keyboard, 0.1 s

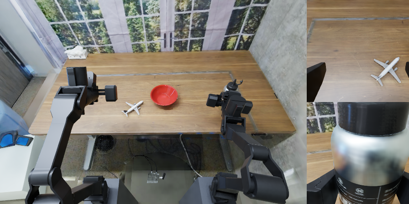R 347 611 513, 29 22 93, 96 -1 -29, 50. L -246 507 460, 0 63 77, 100 0 1, 86. Camera 795, -2 79 62, 100 3 0

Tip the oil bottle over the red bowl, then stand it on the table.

R> d13 f9 s6 e1 x6
